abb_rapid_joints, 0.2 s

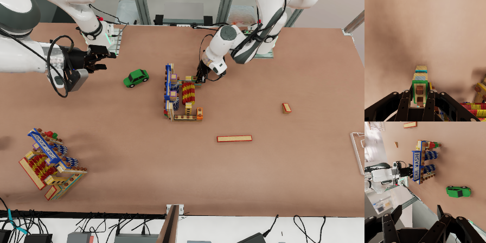R joints -3 -1 13 -116 41 88 -16, 403 -264 373, -46 59 -66, 10 -71 -70, 82. L joints -12 18 -39 -147 0 174 -139, 284 106 66, 1 -26 -96, 100 0 1, 32. Camera 839 24 935, -32 0 -95, -1 100 0
T_ROB_R: MoveAbsJ [-2.6,-1.0,13.0,-115.6,41.2,87.6,-16.2], vmax, fine, tool0;
T_ROB_R: g_MoveTo 81.5;
T_ROB_L: MoveAbsJ [-12.0,18.0,-38.7,-147.4,-0.4,174.4,-139.2], vmax, fine, tool0;
T_ROB_L: g_MoveTo 31.9;

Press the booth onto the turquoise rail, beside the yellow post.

T_ROB_R: g_MoveTo 82.1;
T_ROB_L: MoveAbsJ [-12.4,18.4,-38.3,-147.0,-0.2,174.2,-139.3], vmax, fine, tool0;
T_ROB_L: g_MoveTo 0.4;
